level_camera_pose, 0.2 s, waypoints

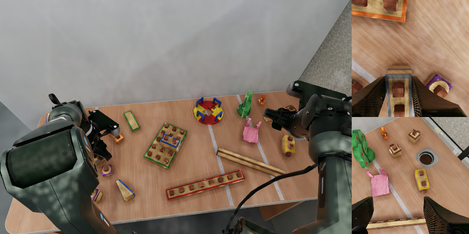R 313 457 306, 24 85 47, 89 0 -46, 60. L -261 618 310, 1 100 0, 80 -1 -60, 31. Camera 657, 0 80 60, 100 0 0
R578614326524585547589500454060 L435654327501600500580499440031

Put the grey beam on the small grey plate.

L434654326511598514580500440000
